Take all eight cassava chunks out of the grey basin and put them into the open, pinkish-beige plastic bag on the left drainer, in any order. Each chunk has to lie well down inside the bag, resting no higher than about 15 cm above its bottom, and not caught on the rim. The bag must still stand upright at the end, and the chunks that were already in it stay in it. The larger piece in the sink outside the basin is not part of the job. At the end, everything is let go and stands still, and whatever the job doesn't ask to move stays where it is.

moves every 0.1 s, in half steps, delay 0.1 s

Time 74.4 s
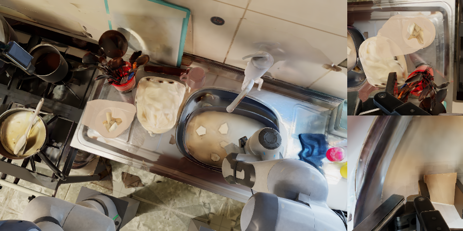C577 R577813277503600495456506589028e560651226 L410672316519597484408524530088e419639219

R498498494
R498500494
R498500494
R498500494
R499500496
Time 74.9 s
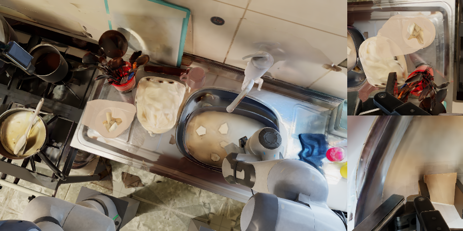C577 R577813277503600494456507589028e560651225 L410672316519597484408524530088e419639219

R497500497
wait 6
R501480502
R499458503
R497426505
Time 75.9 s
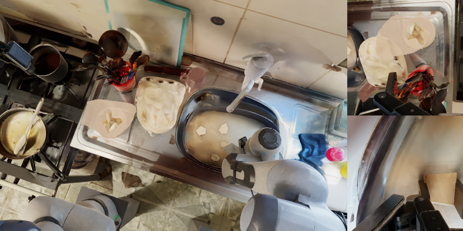C577 R576812277503600494456507590028e559649223 L410672316519597484408524530088e419639219

R497400505
R474380504503492501490
R449370504503488501490
R415376504503476503490
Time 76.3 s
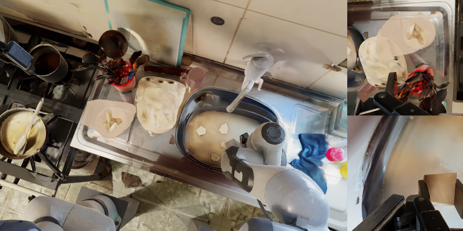C577 R573797279502600494454507589028e553644211 L410672316519597484408524530088e419639219

R392384506505468503490
R377398511506462504490
R372406512506460504490
R371410519504458507490
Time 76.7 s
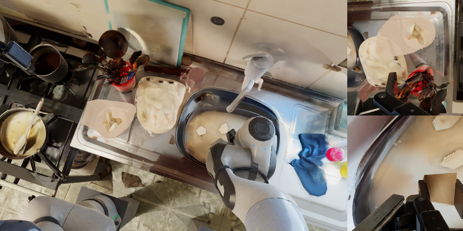C577 R556780280501600496440504580028e543639194 L410672316519597484408524530088e419639219

R373412523504458507490
R373412531504458507490
R372408540505458509490
R371406548505458509490
